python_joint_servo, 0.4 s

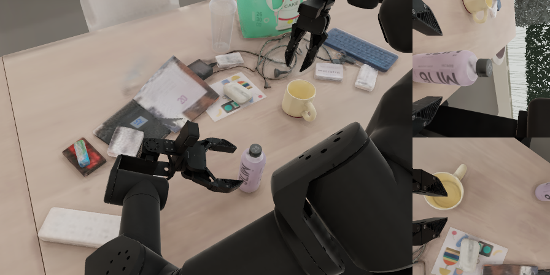R joints -38 -67 39 -120 0 29 88, 392 -238 168, -8 30 -95, 97 26 1, 37. L joints -34 50 -60 -85 32 -22 -84, 265 96 93, -53 -78 -34, -82 57 0, 98. Camera 1 441 786, 46 -39 -80, -64 -76 0
right.servo_j([-0.670, -1.178, 0.675, -2.097, -0.005, 0.504, 1.527])
right.gripper.move(0.037)
left.servo_j([-0.586, 0.876, -1.053, -1.491, 0.553, -0.393, -1.461])
left.gripper.move(0.098)

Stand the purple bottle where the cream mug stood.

right.servo_j([-0.712, -1.196, 0.724, -2.096, -0.031, 0.503, 1.503])
right.gripper.move(0.038)
left.servo_j([-0.565, 0.864, -1.073, -1.531, 0.520, -0.369, -1.417])
left.gripper.move(0.058)
